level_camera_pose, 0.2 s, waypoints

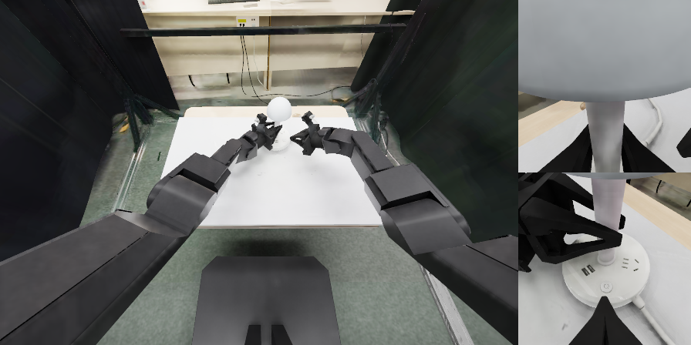R 127 519 453, -71 50 49, 57 1 82, 0. L 70 500 502, 73 2 68, 68 0 -73, 22. Base. Camera 585, 0 86 51, 100 0 0
R532630363429550549557501582000 L518625376573502568568500427022 B500500500

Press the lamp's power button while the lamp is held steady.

L518625375573501568568499427004
